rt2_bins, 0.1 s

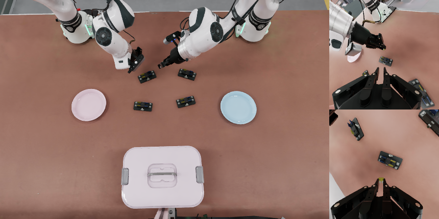R 236 -146 71, -28 24 -93, 65 -66 -37, 16. L 312 -12 157, -11 -60 -79, -69 62 -37, 18. Camera 869 28 1034, -35 -3 -94, -1 100 -2

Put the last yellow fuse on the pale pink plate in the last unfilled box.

0 132 129 131 137 129 140 255 128 125 128 128 128 128 204
